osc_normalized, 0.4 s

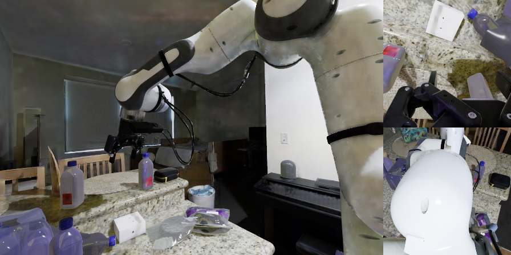R 661 173 299, 31 9 -95, -26 97 1, 87. Camera 41 400 417, 72 -70 1, -70 -72 -2

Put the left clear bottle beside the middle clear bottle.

[-0.316, 0.491, -0.115, -0.001, -0.012, 0.170, -1.00]
